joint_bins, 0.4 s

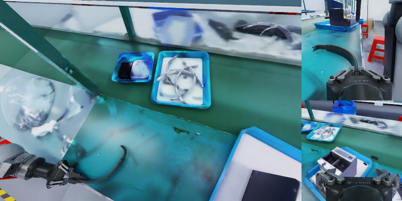R joints -144 48 111 121 55 -31 -48, 295 -471 273, 75 29 -59, 35 -94 -1, 102. L joints 104 -19 -23 -86 -45 -37 67, 220 270 21, 6 -93 -35, -100 -8 4, 10. Camera 434 -7 504, 35 26 -90, 34 -93 -14

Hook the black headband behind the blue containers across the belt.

128 128 128 128 128 128 128 255 129 129 128 127 129 129 127 73
